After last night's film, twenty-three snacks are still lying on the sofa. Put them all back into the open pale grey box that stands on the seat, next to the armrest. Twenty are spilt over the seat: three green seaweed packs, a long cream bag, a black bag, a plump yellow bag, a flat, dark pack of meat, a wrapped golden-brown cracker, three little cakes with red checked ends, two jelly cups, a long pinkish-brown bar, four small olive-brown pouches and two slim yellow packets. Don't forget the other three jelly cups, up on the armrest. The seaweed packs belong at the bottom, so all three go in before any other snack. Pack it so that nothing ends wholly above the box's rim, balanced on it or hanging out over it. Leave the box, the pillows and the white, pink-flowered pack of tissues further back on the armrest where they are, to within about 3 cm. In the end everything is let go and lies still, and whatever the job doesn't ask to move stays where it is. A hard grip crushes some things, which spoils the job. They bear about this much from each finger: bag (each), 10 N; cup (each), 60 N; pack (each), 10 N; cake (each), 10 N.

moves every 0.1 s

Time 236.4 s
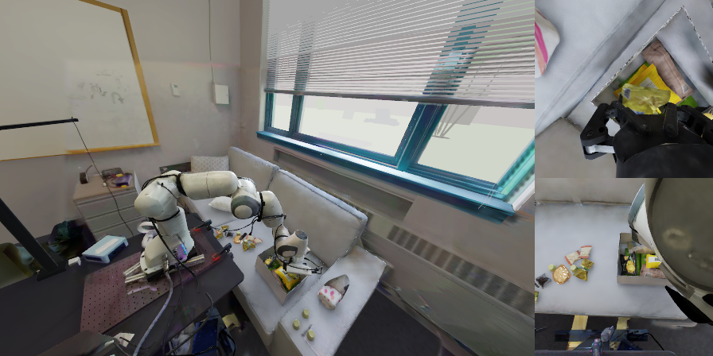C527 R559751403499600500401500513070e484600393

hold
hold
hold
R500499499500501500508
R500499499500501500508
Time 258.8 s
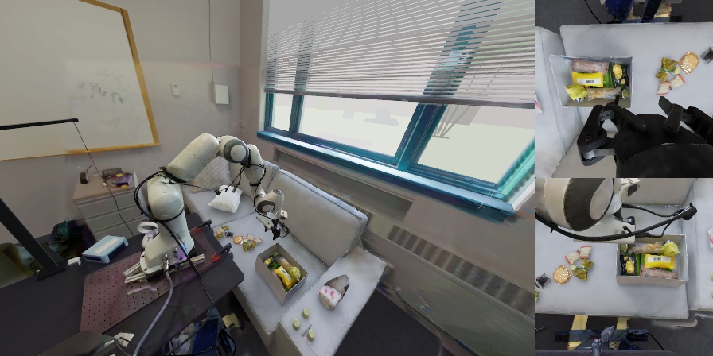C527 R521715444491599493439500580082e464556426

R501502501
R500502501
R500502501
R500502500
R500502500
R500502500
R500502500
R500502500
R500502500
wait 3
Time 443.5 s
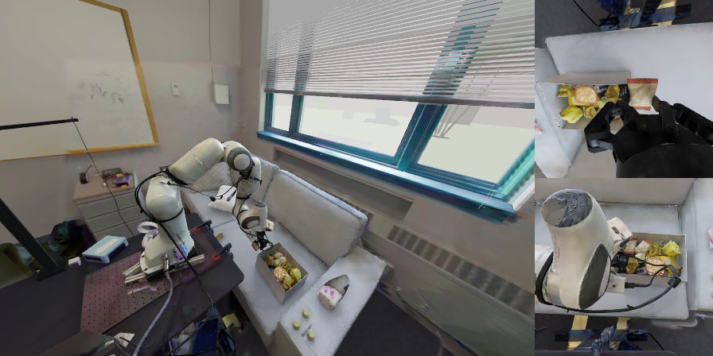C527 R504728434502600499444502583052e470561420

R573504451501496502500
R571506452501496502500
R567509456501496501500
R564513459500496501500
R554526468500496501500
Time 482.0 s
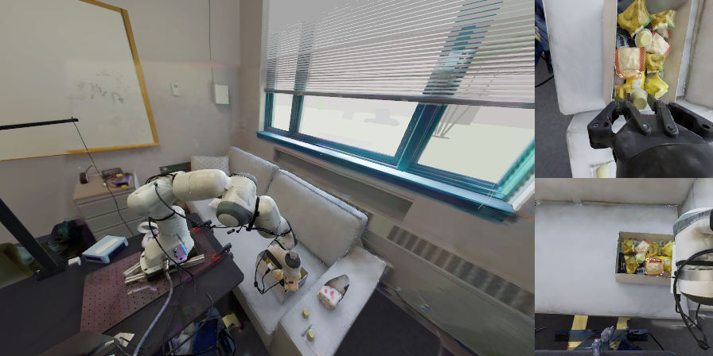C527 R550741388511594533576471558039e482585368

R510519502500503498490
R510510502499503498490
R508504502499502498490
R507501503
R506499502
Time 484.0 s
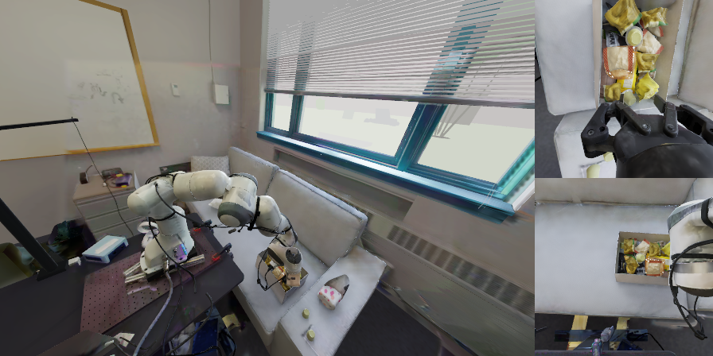C527 R555737395515594532573468561070e482585372

R482461561486472499516
R480467565483466499508
R480471560481463499500
R482473555481462500500
R482474549483461502500
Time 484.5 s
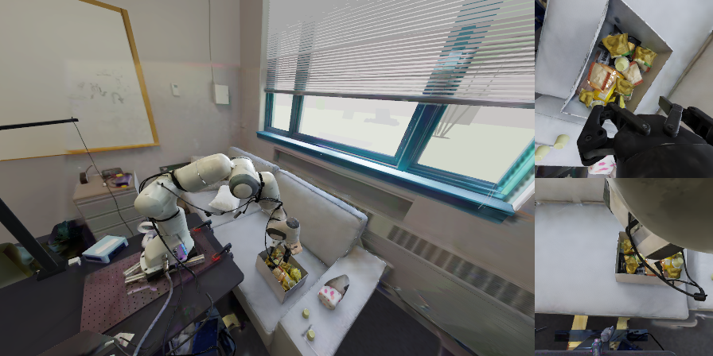C527 R552729422507598519537480591082e482575397

R484474545484461504500
R486473545485461505500
R490473546485461506500
R492474549487462506500
R493475550488464506500
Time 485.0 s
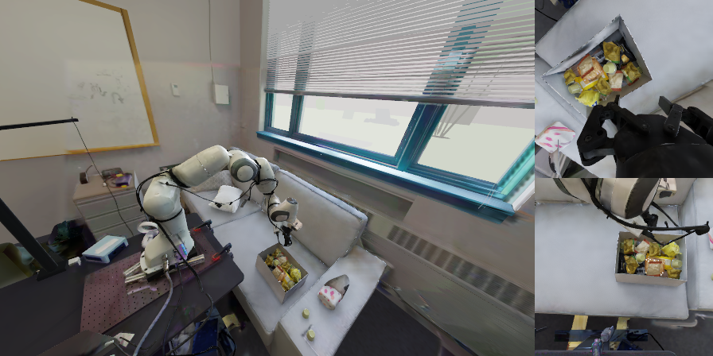C527 R547721445497600503491497600082e476571416

R495478544490470506500
R497481536492476506500
R500485524494483505500
R502489514496487504500
R503494504497491503500
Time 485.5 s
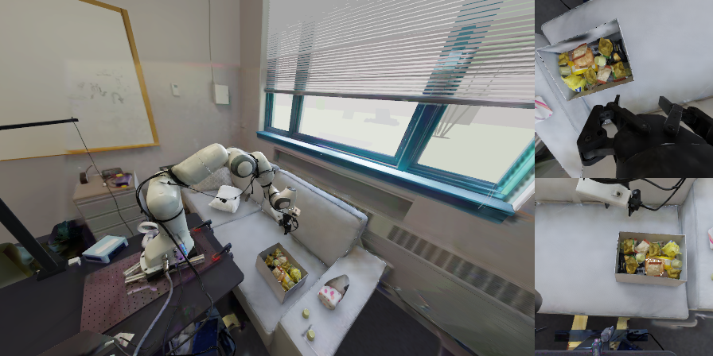C527 R545715459493600495468502595082e472571424

R502498498497494502500
R502500495498496502500
R501500495498496502500
R501499496498496502500
R501498496498497502500
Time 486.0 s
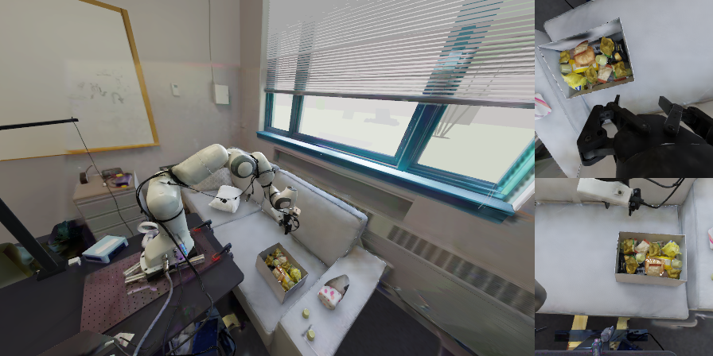C527 R545716459492600494465503594082e472571424

R501497498499498501500
R501498499
hold
hold
hold
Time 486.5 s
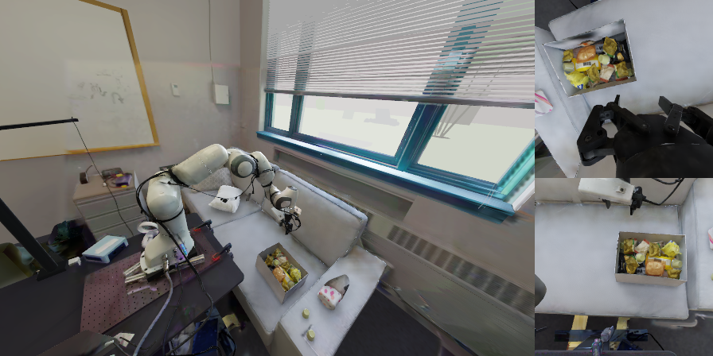C527 R546715458492599493463504593082e472571425

hold
hold
hold
hold
R501501491500500500480
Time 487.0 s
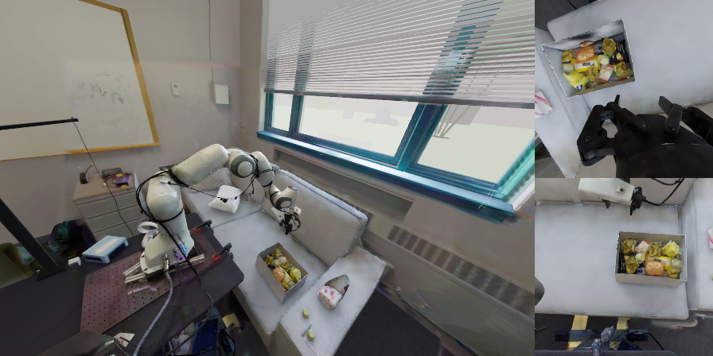C527 R546715458492599493464503593081e472571424

R503502481500500500480
R507504462500501500482
R510505446501502499491
R514506428502503498500
R516506417503504497500
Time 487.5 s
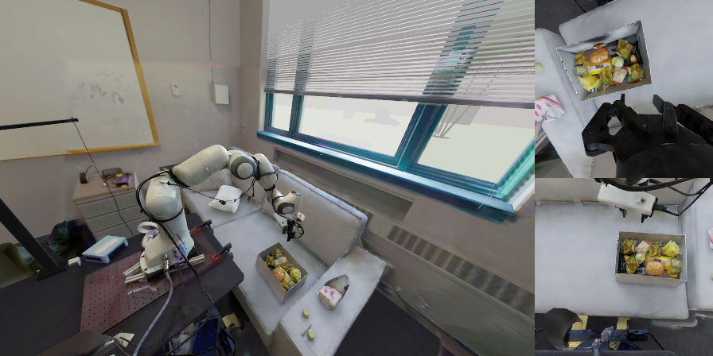C527 R550718442492599492466505594062e474571419

R516506412504505497500
R515504411504505497500
R514503413504505496500
R514503416504505496500
R515503418504505496500
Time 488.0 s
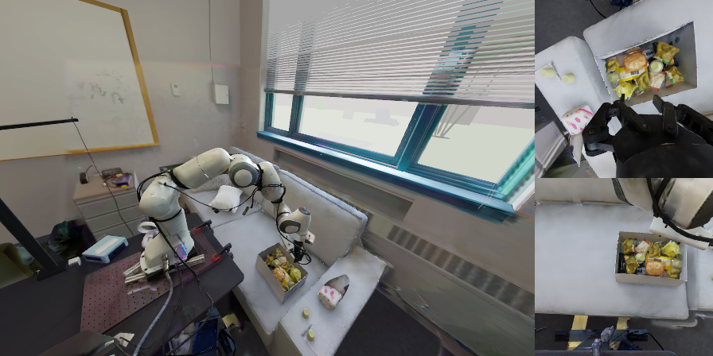C527 R557721406494600495472504596062e480572402

R516504418504505496500
R517506418504505495500
R519509419504505495500
R522511420504504495500
R525512421505504496500
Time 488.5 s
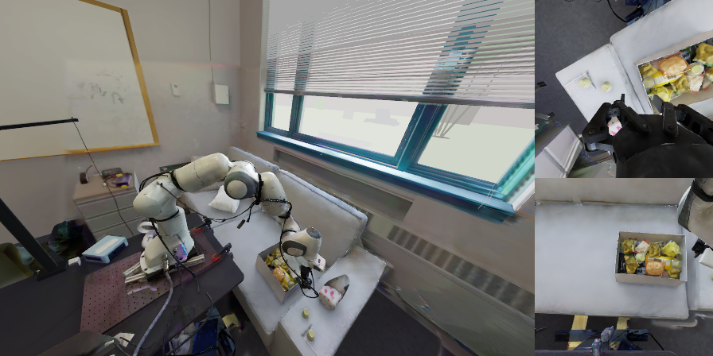C527 R561722371496600496479503598062e482575385

R525519430504503496500
R524526437504502497500
R519535458503501498500
R516542474503500498500
R514539491503500498500
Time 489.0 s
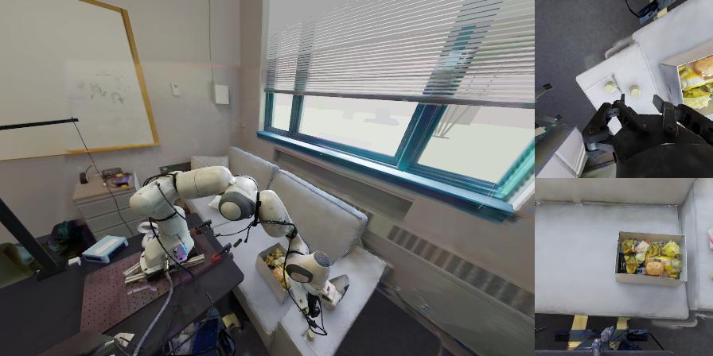C527 R565730349498600498481502598062e483585372

R512533500503500498500
R511521503
R510510503
R508502501
R507499501
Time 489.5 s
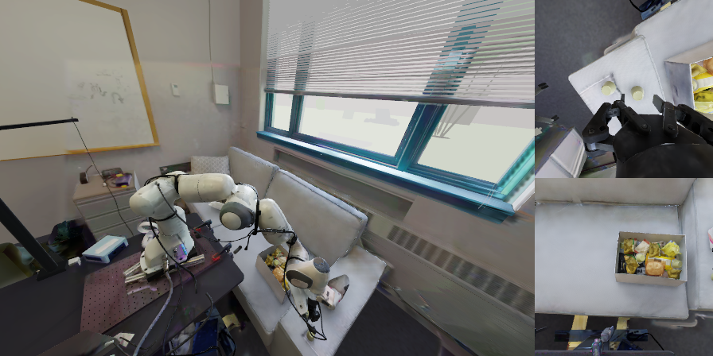C527 R567738349499600498480501598062e483595372

R505498501
R503500500
hold
hold
hold
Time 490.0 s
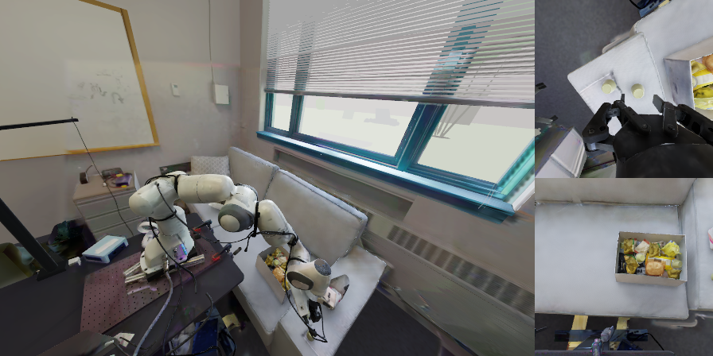C527 R568738348500600501481499598062e483595370

hold
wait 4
R499502501
R499504503
R498506503
R499508503
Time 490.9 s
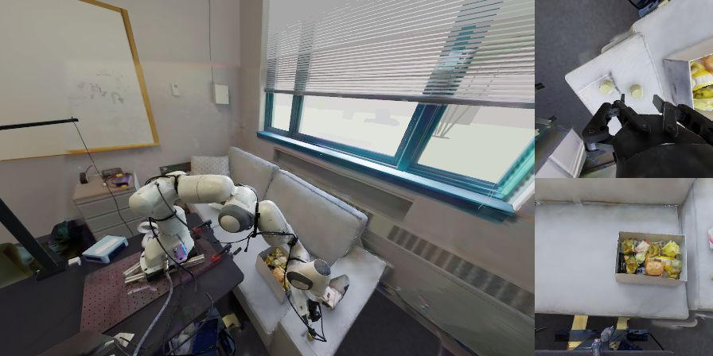C527 R568739349499600501481499598062e483596370

R500510502
R501511500
R502511500
R502511499
R503511499
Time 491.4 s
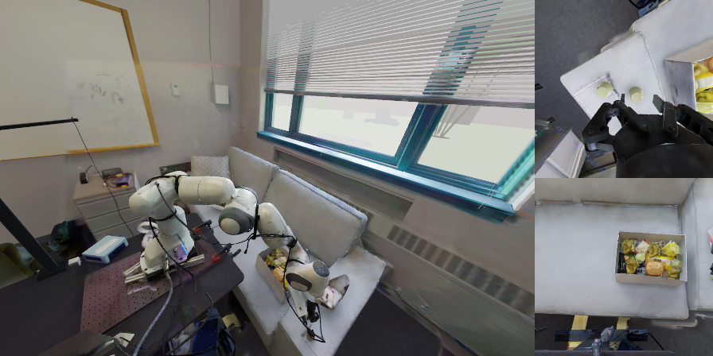C527 R567742350499600501480498598062e483599370

R503511499
R503511499
R502509499
R502510499
R502510499
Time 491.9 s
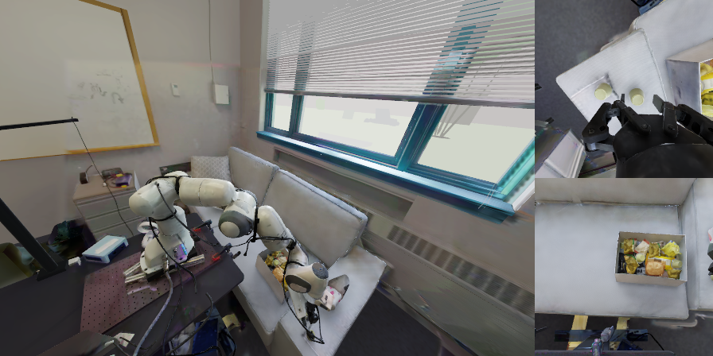C527 R567746350499600501480499598062e482603370

R502510499
R502510499
R502509499
R502508499
R502505499
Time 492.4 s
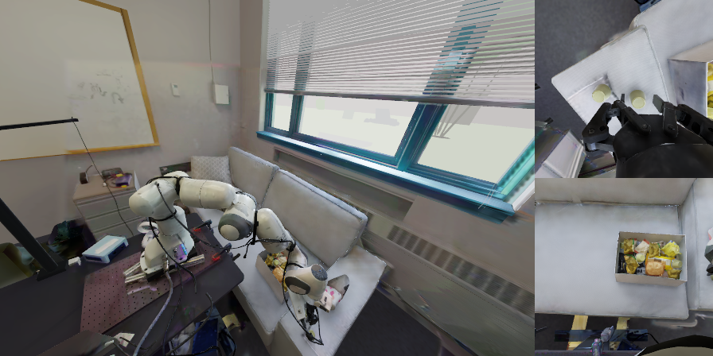C527 R567749350500600501480499598062e482606370

R502503499
R502501499
hold
R501501499498501501460
R500501499499501501460
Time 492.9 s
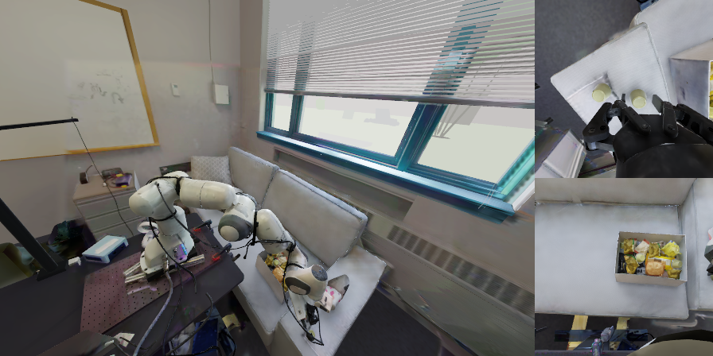C527 R568749350500600501480499598055e482607370

R499501499498501501460
R499501498498501500463
R499500498498501500471
R498501499499501500476
R498501499499500500476
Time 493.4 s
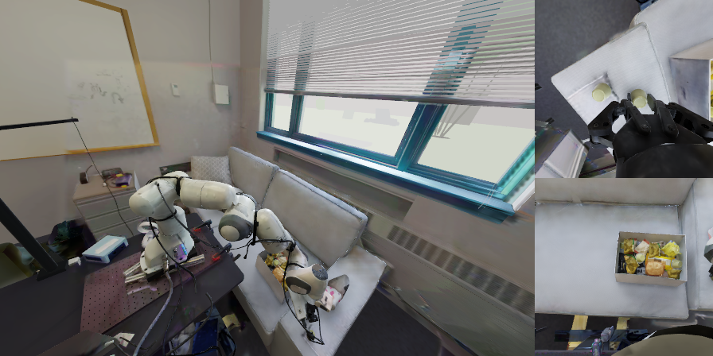C527 R568749350499600500480500598038e482607371

R498501499499500500476
R498501499
R498501499
R498501499
R498501499
R498494499
R498487499
R496475502
R494463505
R487450515500498500490
R479442524500495500490
